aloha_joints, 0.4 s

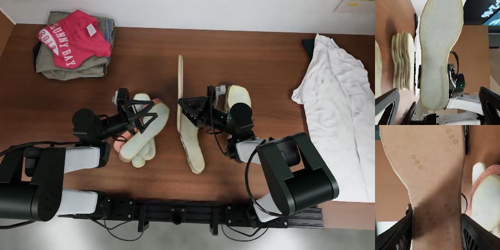R joints 20 101 27 71 -48 88, 313 2 177, 36 93 -3, -1 -3 -100, 55. L joints -1 92 16 73 64 -88, 291 95 182, 43 -90 0, 2 0 100, 94. Camera 43 -25 810, 31 1 -95, 4 -100 0
[-0.017, 1.606, 0.273, 1.279, 1.117, -1.539, 0.98, 0.346, 1.758, 0.470, 1.239, -0.845, 1.527, 0.58]

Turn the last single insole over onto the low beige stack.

[-0.017, 1.606, 0.273, 1.279, 1.117, -1.539, 0.99, 0.360, 1.757, 0.452, 1.278, -0.784, 1.571, 0.51]
